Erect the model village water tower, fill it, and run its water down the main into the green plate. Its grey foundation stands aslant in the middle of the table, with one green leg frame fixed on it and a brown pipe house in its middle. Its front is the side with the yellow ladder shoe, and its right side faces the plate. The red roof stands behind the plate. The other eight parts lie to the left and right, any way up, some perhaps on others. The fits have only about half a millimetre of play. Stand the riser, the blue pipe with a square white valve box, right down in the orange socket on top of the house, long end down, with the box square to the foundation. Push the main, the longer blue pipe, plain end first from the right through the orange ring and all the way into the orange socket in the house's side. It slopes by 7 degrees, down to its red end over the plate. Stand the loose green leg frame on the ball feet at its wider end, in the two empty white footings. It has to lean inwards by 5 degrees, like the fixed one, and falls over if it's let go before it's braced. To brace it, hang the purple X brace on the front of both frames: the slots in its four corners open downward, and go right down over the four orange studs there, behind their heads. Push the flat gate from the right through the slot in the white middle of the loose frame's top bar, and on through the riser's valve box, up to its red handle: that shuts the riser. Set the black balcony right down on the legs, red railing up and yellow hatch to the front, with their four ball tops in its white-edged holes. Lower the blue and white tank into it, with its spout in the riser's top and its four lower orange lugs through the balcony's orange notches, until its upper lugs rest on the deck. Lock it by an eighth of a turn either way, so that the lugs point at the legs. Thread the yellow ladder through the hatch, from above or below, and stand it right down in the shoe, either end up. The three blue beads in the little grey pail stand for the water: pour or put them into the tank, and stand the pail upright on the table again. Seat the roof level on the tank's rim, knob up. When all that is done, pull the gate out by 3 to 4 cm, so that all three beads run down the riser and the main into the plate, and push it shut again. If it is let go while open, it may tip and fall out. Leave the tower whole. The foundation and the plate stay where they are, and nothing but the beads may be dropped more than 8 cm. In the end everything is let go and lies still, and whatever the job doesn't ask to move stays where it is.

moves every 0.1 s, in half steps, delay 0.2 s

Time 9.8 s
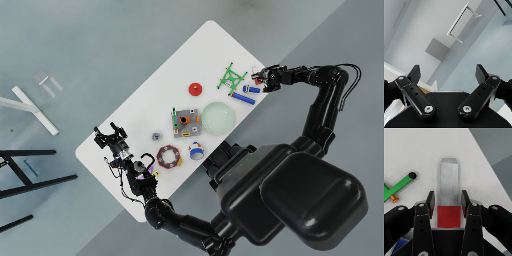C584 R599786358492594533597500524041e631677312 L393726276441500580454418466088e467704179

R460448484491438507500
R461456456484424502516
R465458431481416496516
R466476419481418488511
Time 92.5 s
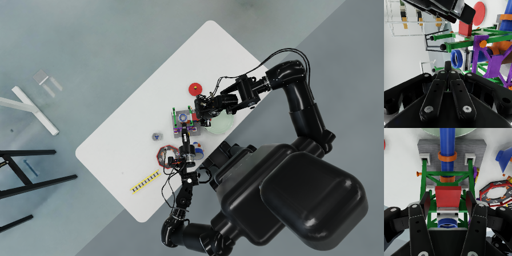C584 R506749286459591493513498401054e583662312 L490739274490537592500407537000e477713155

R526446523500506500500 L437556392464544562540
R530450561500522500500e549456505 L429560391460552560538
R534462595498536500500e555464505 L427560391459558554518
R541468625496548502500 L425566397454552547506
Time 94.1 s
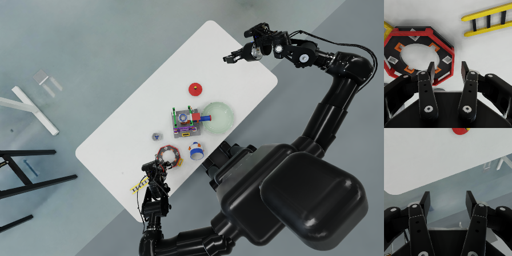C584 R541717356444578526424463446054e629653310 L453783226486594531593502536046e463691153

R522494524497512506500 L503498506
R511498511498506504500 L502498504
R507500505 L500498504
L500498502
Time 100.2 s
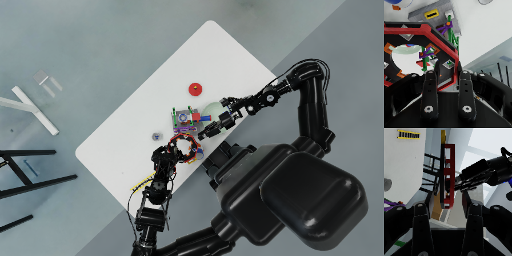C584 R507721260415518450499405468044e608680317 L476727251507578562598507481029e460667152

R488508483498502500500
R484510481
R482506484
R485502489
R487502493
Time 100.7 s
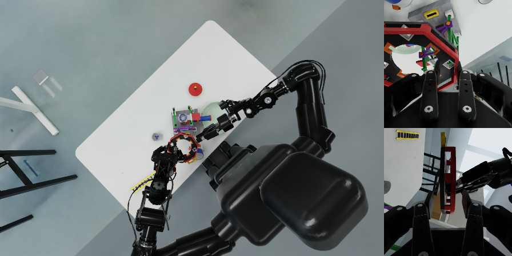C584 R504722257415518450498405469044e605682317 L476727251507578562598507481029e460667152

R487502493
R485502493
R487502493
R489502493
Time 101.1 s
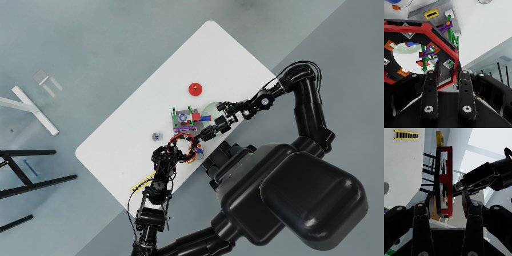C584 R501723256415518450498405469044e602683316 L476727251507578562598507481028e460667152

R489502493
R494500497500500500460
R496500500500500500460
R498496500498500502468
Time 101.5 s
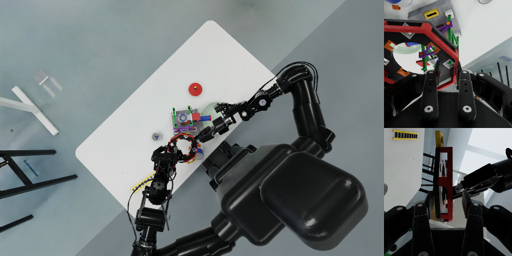C584 R500724254415518450498405469038e600684316 L476727251507578562598507481028e460667152

R498492498498500502475
R500492496498500502476
R500492496500500502476
R500494498
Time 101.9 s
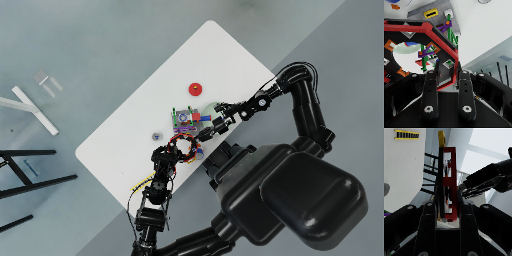C584 R499724255415518451497405469025e600685316 L476726251507578562598507481028e460667152

R498494498
R498494498
R498494498
R500494498
R500494498
R500494498
R498494498
R500496498 L500502498500500500520
R500496498 L500502498500500500520
L502502498500500500518
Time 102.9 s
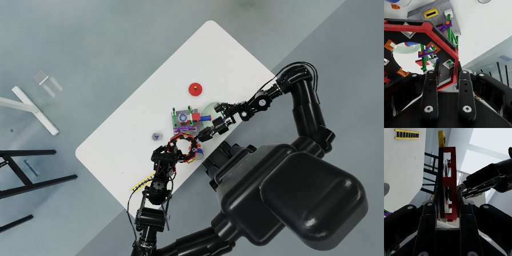C584 R499724255415518451498405469025e600685316 L476726251507578562598507481028e460667152

R500512504
R500510504
R502506502
R502504502
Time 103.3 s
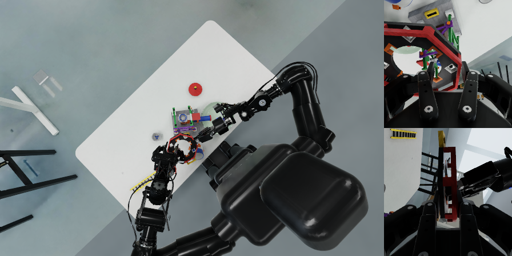C584 R499723254415517450499405469025e600684316 L477727251507578562598507480047e460667152

hold
hold
L497490494
L497482490
L496468478
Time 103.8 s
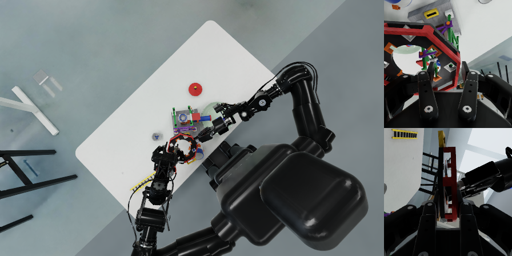C584 R499723254415517451499405469025e600684316 L476726250507578562598507481047e460666151

L495456468
R495498509494504501490 L466460457500488498500e527462449
R492494517490508503490 L439470450500476496500e535464444
R487486533482516506490 L403490453500460496500
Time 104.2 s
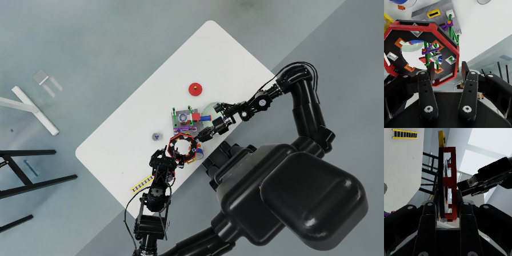C584 R499723255414517451498405470025e601685316 L475720244507578562598505483047e463663145

R485478548479522506490 L385510459501450492500
R487484574477528506490 L388528461501452494500
R493486589475532507490 L398532464500456498500
R504502600478534504490 L415530470500464500500
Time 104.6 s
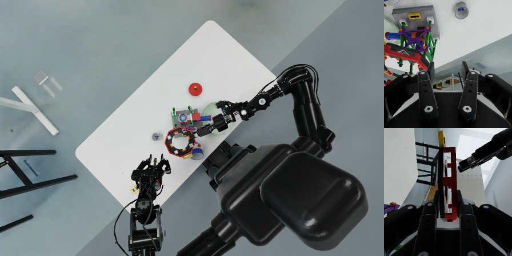C584 R497720264408507462499401485025e604688315 L455720237491577563599501513047e468659138

R512508599480532504490 L425524477502470500500
R517522585486526501490e545532485 L442520482502476500500
R517530569490522501490e541536484 L450516485500480500500
R512540539494512501490 L469512489500486498500
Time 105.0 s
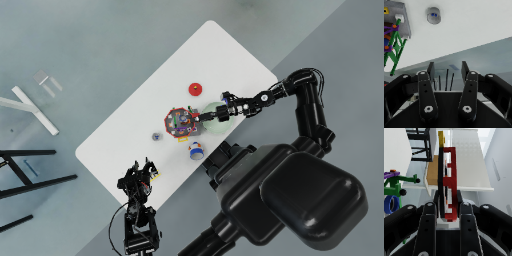C584 R498721283402500482500400498025e611693314 L440725232477576560594501535047e469659136

R503544514 L479508494500492498500
R500532498 L492504497
R500522496e509530485
R498508498e511522487
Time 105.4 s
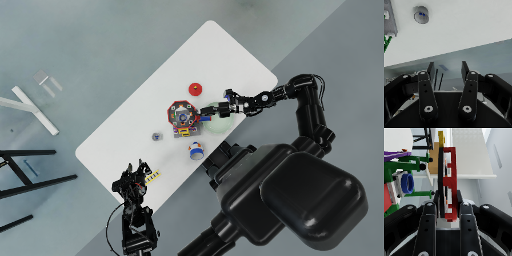C584 R500728288401500488500400501025e614698312 L435726231474577559591500541047e468660136

hold
R498496498
R500496498
R500498498
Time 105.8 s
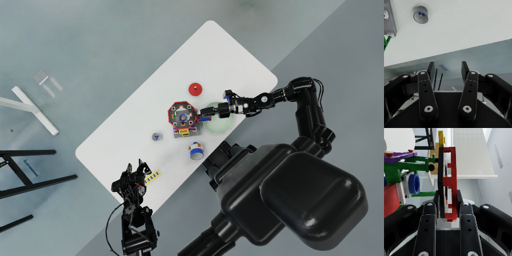C584 R500730288401500487500400501025e615701310 L435726231474577559591500541047e468660136

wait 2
R500502500498498496490
R500508502493496495490
R500508504496496496490
R500510504
R500510502e511520489
R500512498e513524485
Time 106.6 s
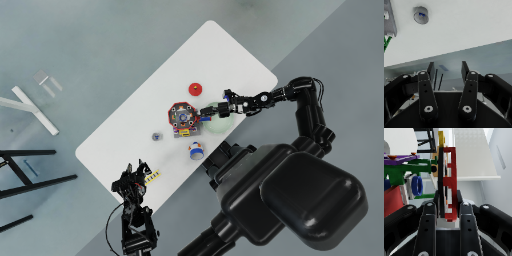C584 R500732289401502485498400503025e615701310 L435726231474577558591500541047e468660137

R500510502
R500508500
R500508498500500500514
R502508498
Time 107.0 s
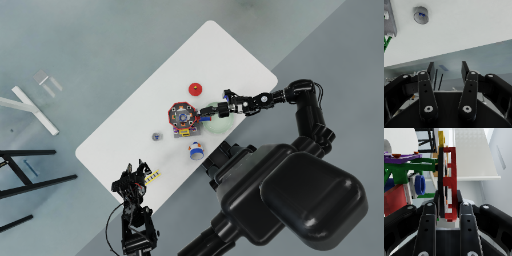C584 R500733289401502485498400503025e616704308 L435726231474577558591500541047e468660137

R502508500
R502510500500500498491e509516487
R500508498500500498489e509516489
R500506500498500498492
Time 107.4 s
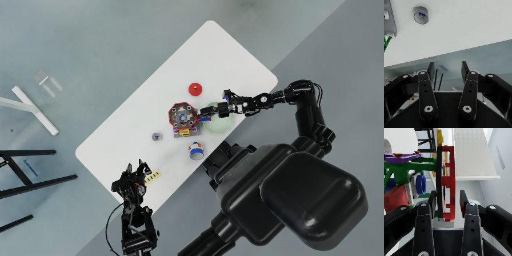C584 R500734288401501485498400503036e616704308 L435726231474577558591500541047e468660137

R500504500
R500504500
hold
hold
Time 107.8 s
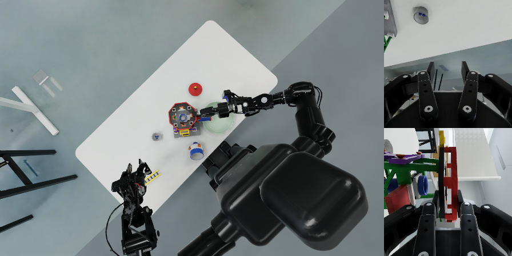C584 R500734288401501485498400503027e617706307 L435726231474577558591500541047e468660137

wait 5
R502502500500500500511
R502502500500500500511
R500500500500500500508
hold
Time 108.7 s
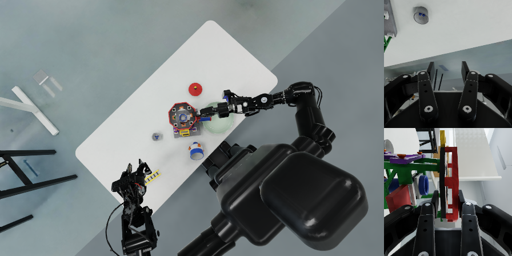C584 R500735288401502485497400503033e617706307 L435726231474577558591500541047e468660137

R512496501e517506492
R522494502e527504491
R543498508
R557500510
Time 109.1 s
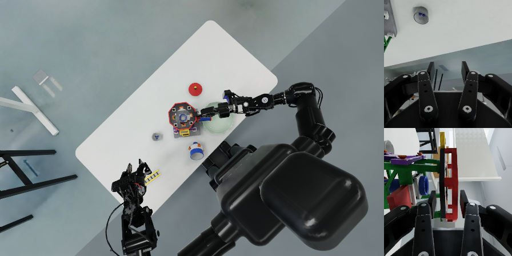C584 R502734288401502485498400503037e620706306 L435726231474577558591500541047e468660137

R565520483496488478500
R566538455490478457500
R542542419489478447540
R518546396490482443540
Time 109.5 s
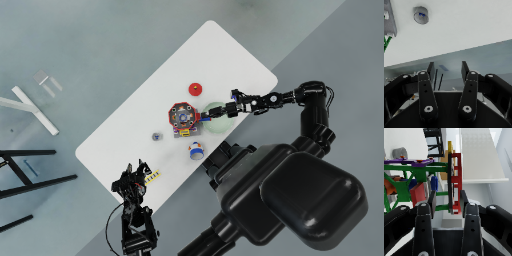C584 R512738286403512479487401506037e626702306 L435726231474577558591500541047e468660137

R494546380484488441538
R478548380482494440518e410542505
R480548383480498442507
R487544391480502446500
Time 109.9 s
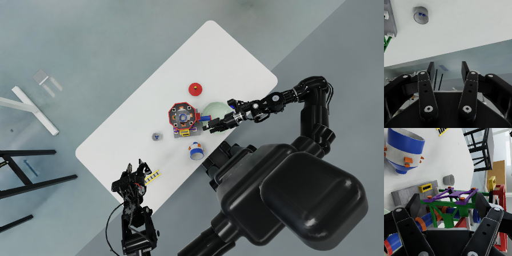C584 R515750267419550468444418513083e621699309 L435726231474577558591500541047e468660137

R494548416490508457500
R495552434499514466500
R493550454500510480500e434516481
R486540465501504492500e448506485
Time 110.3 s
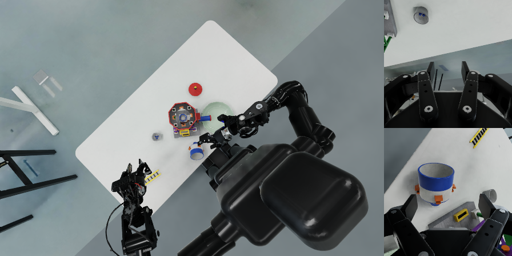C584 R512761249440572466420445524087e603707307 L435726231474577558591500541047e468660137

R485530489
R487518489
R492508497
R496502498
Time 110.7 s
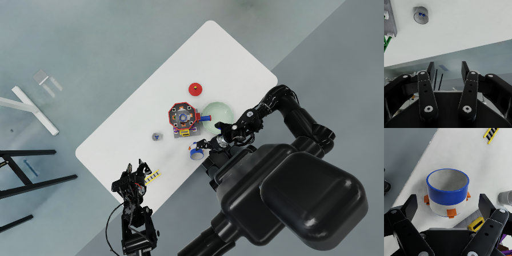C584 R510769244444577469417450527087e594710303 L435726231474577558591500541047e468660137

hold
hold
R496506496
R491514491498500502500
R482526486
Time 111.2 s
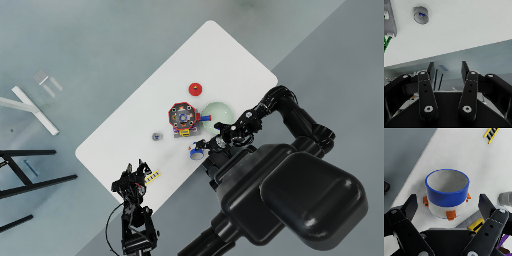C584 R509770243444577469417450527087e593711302 L435726231474577558591500541047e468660137

R479530486
R481524488
R485520489
R487518491
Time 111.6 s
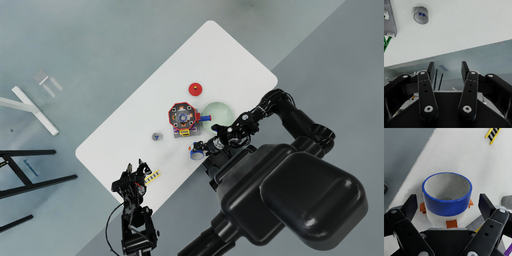C584 R506775241443576468418450527087e590714299 L435726231474577558591500541047e468660137

R489516493
R489512493e485498495
R491512495e485498495
R489510495
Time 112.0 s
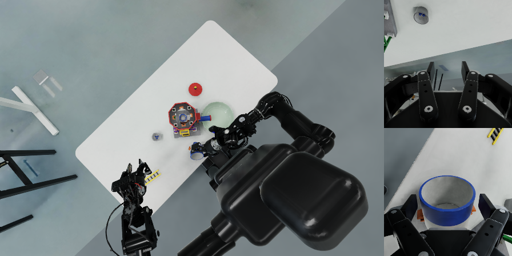C584 R504778239443576468418450527087e588715297 L435726231474577558591500541047e468660137

R491510495
R491508495
R496504496500500500460
R500502498500500500460
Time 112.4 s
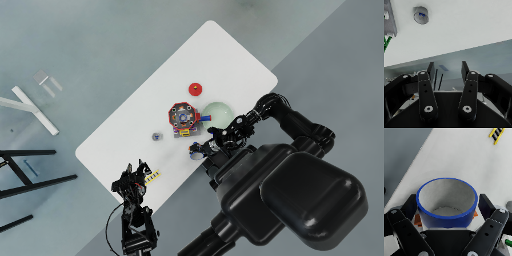C584 R502780238443576468418450527087e586715296 L435726231474577558591500541047e468660137

R500500500500500500460
R500500500500500500460
R500500500500500500460
hold
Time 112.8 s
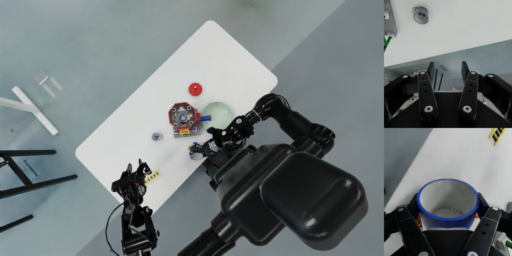C584 R502780238443576468418450527077e585715296 L435726231474577558591500541047e468660137

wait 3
R500490500
R500478500
R494454499496502502490
R490438499492502505490
R483418492483504510490
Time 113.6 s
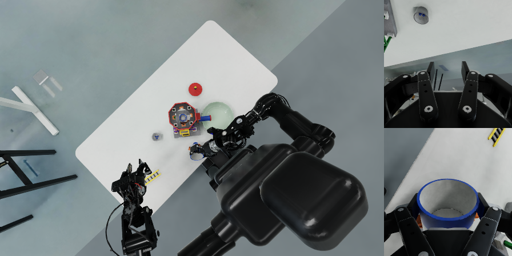C584 R502776238443576467418450528077e586714297 L435726231474577558591500541047e468660137

R477404488473504515490
R473384487466508520490
R473374491462510520490
R471368495456516521490e531504507
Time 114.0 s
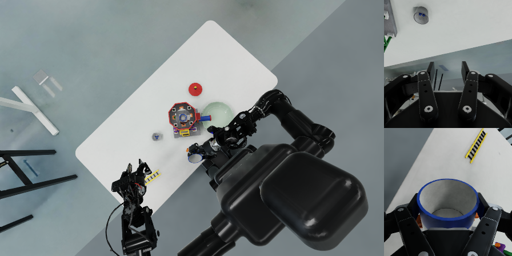C584 R499760236437566459422449537077e588713299 L435726231474577558591500541047e468660137

R470366503450520519490
R472370523443530518490
R470374543437540514490
R477394571439548510490
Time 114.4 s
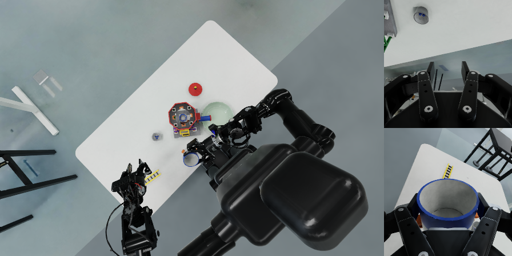C584 R493734235424541449435456562077e595715299 L435726231474577558591500541047e468660137

R481406590442552506490
R486420606456550504490
R489424612470548503490
R482448620486544497490e487492509
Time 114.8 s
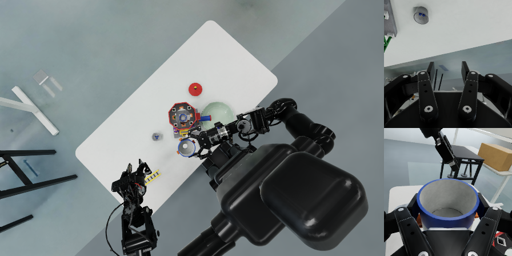C584 R489713254406517470468488594077e603723292 L435726231474577558591500541047e468660137

R474466623493538495490e473478529
R474502621497534488490
R477526611492530485490
R485552572493520487490e500484520
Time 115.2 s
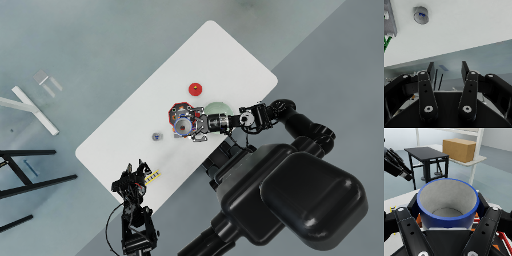C584 R485707278402520497496497600077e602723292 L435726231474577558591500541047e468660137

R490562543495512492490e515482525
R498566518499504494490
R501558508
R502542500
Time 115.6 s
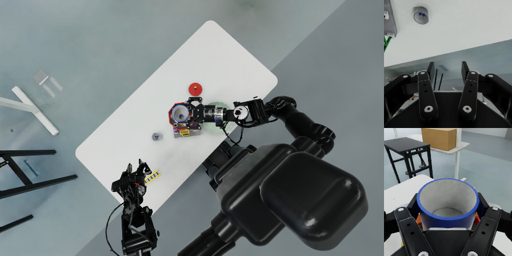C584 R483717288404526505505501600077e602721294 L435726231474577558591500541047e468660137

R502530502
R502512502e505490512
R502504502e503490514
hold
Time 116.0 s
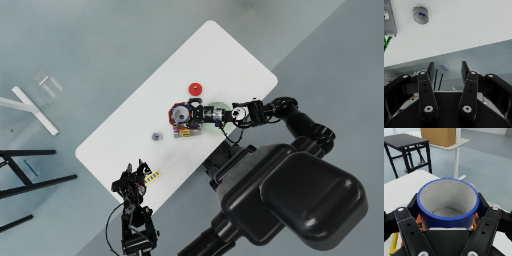C584 R483724288404527505505501600077e604722294 L435726231474577558591500541047e468660137

hold
hold
hold
R502502498500500504508
R504504498
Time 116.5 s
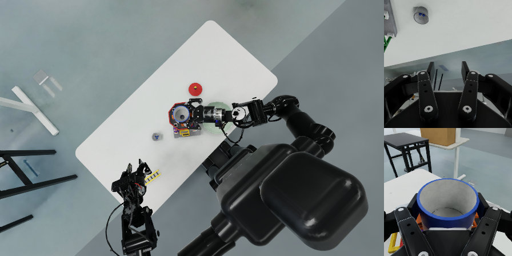C584 R483724288404527505505501600077e604720295 L435726231474577558591500541047e468660137

R504512498
R502510500
R500512500
R500512500
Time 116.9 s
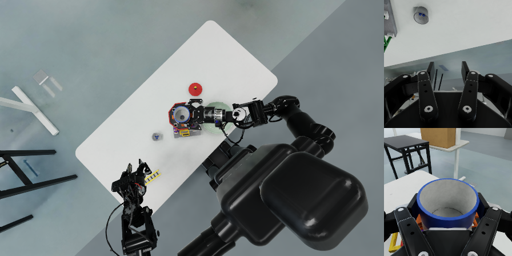C584 R484725288403525505505501600077e605721295 L435726231474577558591500541047e468660137

R500512500
R500512500e503496506
R502514500e505496506
R502518500
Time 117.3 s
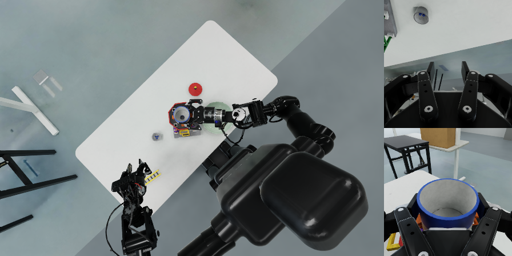C584 R484726288403524505506501600077e606721295 L435726231474577558591500541047e468660137

R502520500
R502524500
R500500500500500500500
R500500500
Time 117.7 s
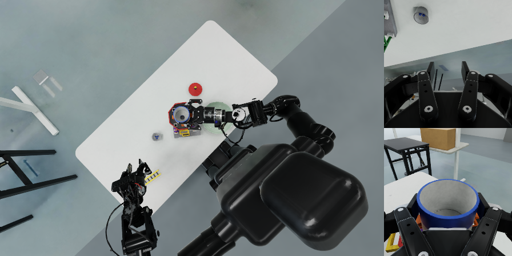C584 R483726288403523505506500600077e606720295 L435726231474577558591500541047e468660137

R498494500
hold
hold
hold
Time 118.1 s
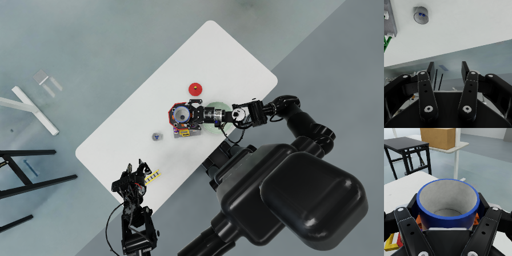C584 R483727288403523505506501600077e606720295 L435726231474577558591500541047e468660137

R502502498
R504500498500498500500
R502502498
R502504498
R500506498
R500508498
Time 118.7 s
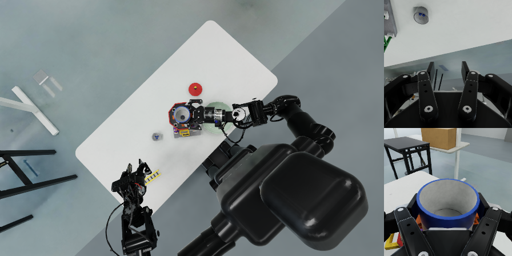C584 R484727288403523505505500600077e606720295 L435726231474577558591500541047e468660137

R500510498
R500508498
R500508498
R500508498
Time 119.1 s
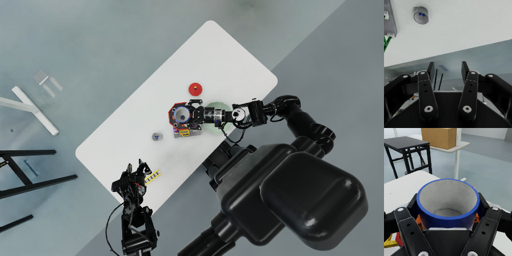C584 R484729288403523505505500600077e606721295 L435726231474577558591500541047e468660137

R500508498
R500508498
R500506498
R502508498
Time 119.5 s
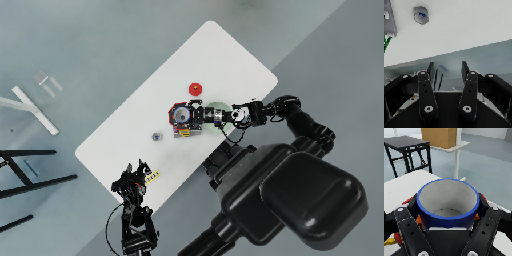C584 R484730288403523505505500600077e607721295 L435726231474577558591500541047e468660137

R502508498
R502508498
R502506498
R502506498
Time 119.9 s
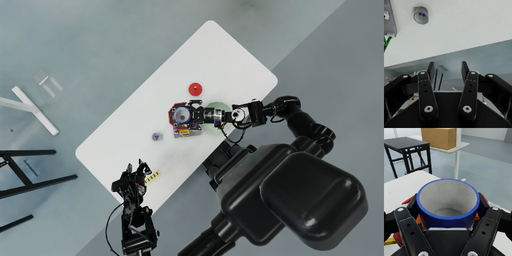C584 R484730288403522505505500600077e607721295 L435726231474577558591500541047e468660137

R502508498
R502506498
R500506498
R500506498
R500504498500494498500
R502502498500488498500
R502502498500482498500
R500502498500476500500
R500500498500474500500
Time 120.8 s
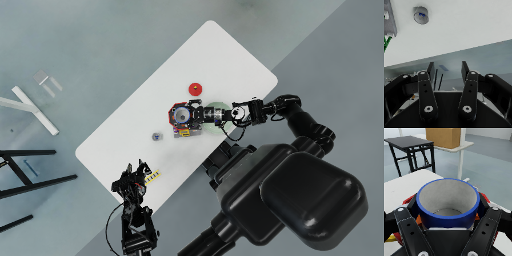C584 R484730287403523498498500600077e607719297 L435726231474577558591500541047e468660137

R502500498502474498500
R502500498502474498500
R502500498500474500500
R502500498500474500500
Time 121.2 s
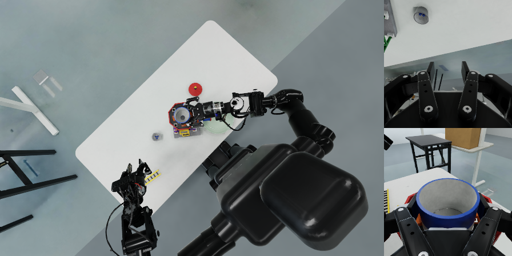C584 R483731287404524482482501598077e607715301 L435726231474577558591500541047e468660137

R502500498502474500500
R502500498502474500500
R502500500502474500500
R500500500502474500500
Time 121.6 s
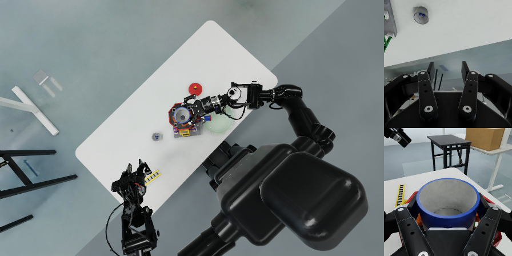C584 R483731286410523463462501592077e603710305 L435726231474577558591500541047e468660137

R500500500502476500500
R500500500500480500500e467466515
R500500500500484500500e469442527
R502502500504492500500
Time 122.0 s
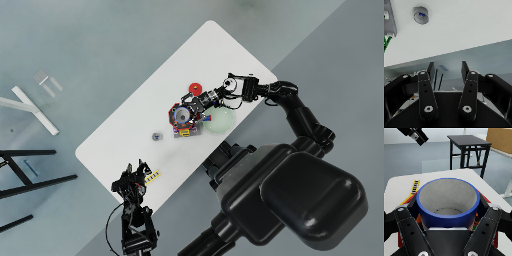C584 R483730286417522448447502585077e597705307 L435726231474577558591500541047e468660137

R502504502506496499500
hold
hold
hold
